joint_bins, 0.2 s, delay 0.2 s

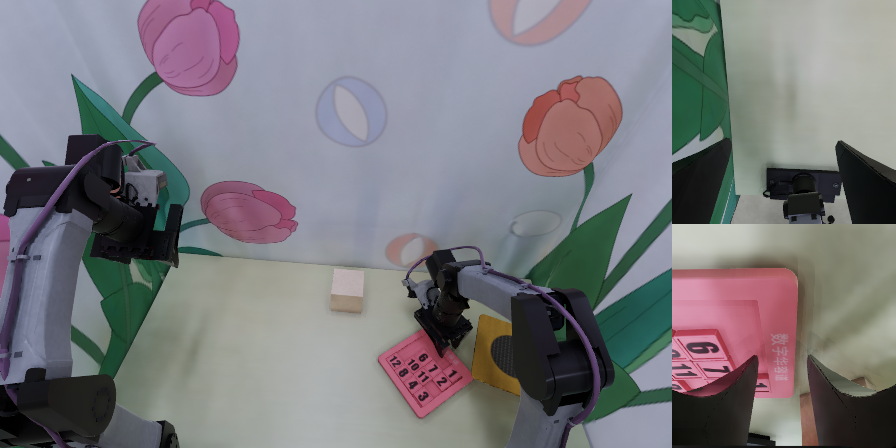R joints 14 109 70 -50 0 -22, 297 -249 20, 1 1 -100, 58 -81 0, 41. L joints 12 86 110 -86 5 10, 279 360 310, 47 2 -88, 1 -100 -1, 87. Camera -103 -6 815, 70 5 -71, 8 -100 1

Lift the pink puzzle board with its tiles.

128 128 128 128 128 128 99 128 128 128 128 128 128 255
